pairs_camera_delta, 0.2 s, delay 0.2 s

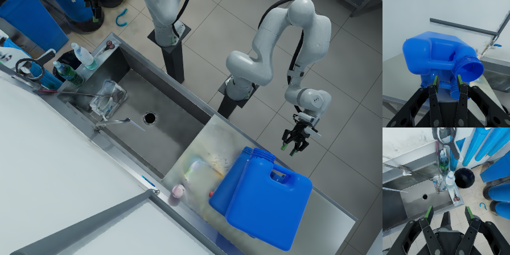R -504 -569 1197, -41 38 83, -50 -86 14, 87. L 497 123 1227, -53 85 6, -84 -52 -14, 53. Camera 1501, 0 -18 -98

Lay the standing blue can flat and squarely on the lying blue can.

R: position x=+0 y=+0 z=+0 rotation rx=-0.1 ry=+0.1 rz=+0.0 grip=+1 | L: position x=+74 y=+38 z=-6 rotation rx=+18.4 ry=-11.2 rz=-1.1 grip=-1
